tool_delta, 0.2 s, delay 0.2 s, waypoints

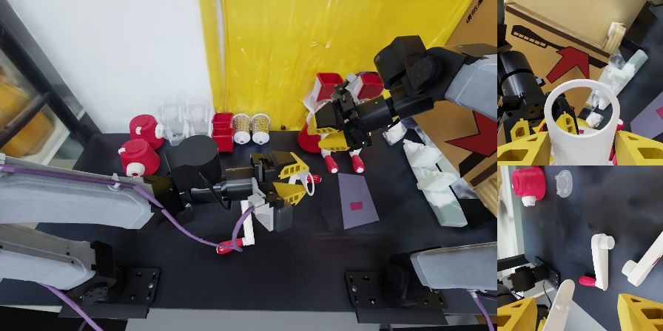R 149 331 334, -77 63 10, 63 77 6, 49. L 95 323 220, 99 1 11, 5 89 -45, 36. Camera 553, 0 79 61, 100 0 0

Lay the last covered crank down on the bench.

R503527507473492463499 L509520510490485517493
